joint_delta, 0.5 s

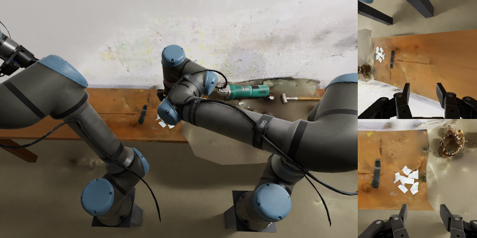R joints -33 -93 -106 -67 85 57, 409 46 208, 14 0 -99, 0 -100 0, 60. L joints -38 -113 -69 -114 74 -126, 488 600 264, -7 -50 -86, -5 87 -50, 51. Camera -134 1 953, 52 3 -85, 3 -100 -1

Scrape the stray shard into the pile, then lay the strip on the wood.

R500500497502500497501 L500500500500500500499
